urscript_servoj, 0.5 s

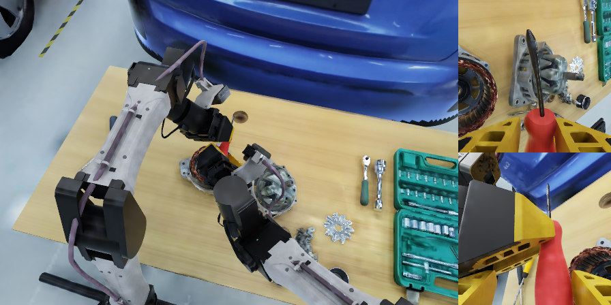R joints 55 98 60 23 26 59, 350 138 230, 86 45 -24, 12 -62 -77, 54. L joints 3 110 106 -77 39 6, 397 146 224, 16 -61 -77, -17 -79 59, 24. Camera 47 37 824, 46 12 -88, 26 -97 0
servoj([0.9514, 1.7134, 1.0421, 0.4058, 0.4569, 1.0312]) # right
rq_move(108) # right
servoj([0.0446, 1.9184, 1.8486, -1.3364, 0.6766, 0.1044]) # left
rq_move(191) # left

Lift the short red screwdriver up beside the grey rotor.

servoj([0.9501, 1.7246, 1.0086, 0.3993, 0.4492, 1.0263]) # right
rq_move(255) # right
servoj([0.0493, 1.9178, 1.8445, -1.3457, 0.6762, 0.1055]) # left
rq_move(255) # left
